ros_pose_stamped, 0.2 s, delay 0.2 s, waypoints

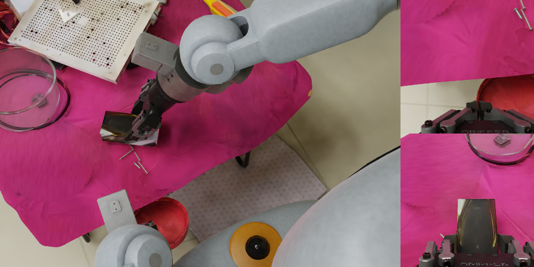R 490 105 39, 28 42 -86, 82 -57 -1, 51. L 328 184 -45, 44 -7 -90, -10 -99 3, 3. Camera 11 204 850, 44 -22 -87, -46 -89 0
right_pose: {position: {x: 0.4903, y: 0.1047, z: 0.0386}, orientation: {x: -0.856, y: -0.445, z: -0.231, w: 0.128}}
right_gripper: {position: 0.0509}
left_pose: {position: {x: 0.3280, y: 0.1836, z: -0.0450}, orientation: {x: 0.972, y: -0.047, z: 0.227, w: 0.025}}
left_gripper: {position: 0.0034}

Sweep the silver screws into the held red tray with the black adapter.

right_pose: {position: {x: 0.5126, y: 0.1037, z: 0.0376}, orientation: {x: -0.776, y: -0.574, z: -0.210, w: 0.154}}
right_gripper: {position: 0.0088}
left_pose: {position: {x: 0.3281, y: 0.1827, z: -0.0445}, orientation: {x: 0.973, y: -0.047, z: 0.224, w: 0.023}}
left_gripper: {position: 0.0000}
